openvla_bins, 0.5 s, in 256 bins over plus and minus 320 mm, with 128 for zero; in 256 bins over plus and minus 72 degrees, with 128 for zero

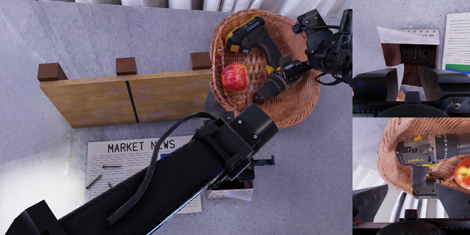R 302 -147 711, -10 -25 96, -91 41 1, 83. L 111 110 616, 22 28 93, -98 9 20, 25. Camera 709, 1 -42 -91

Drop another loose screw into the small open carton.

128 128 128 128 128 128 255 118 127 120 129 128 138 78
